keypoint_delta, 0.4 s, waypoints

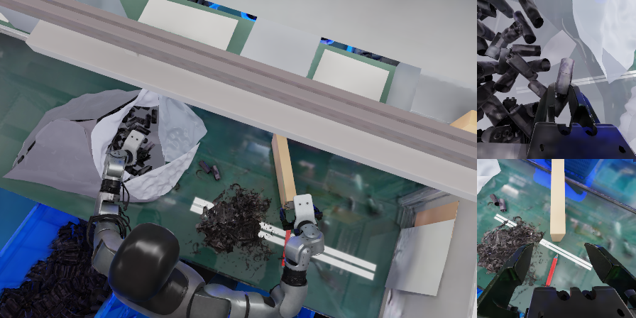R 166 996 159, -8 78 62, 99 1 12, 80. L -356 1135 393, 29 83 47, 86 -2 -51, 17. Camera 1181, -1 95 30, 100 1 0

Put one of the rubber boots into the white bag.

R500500501496501497504501499 L502496502490498510509497499
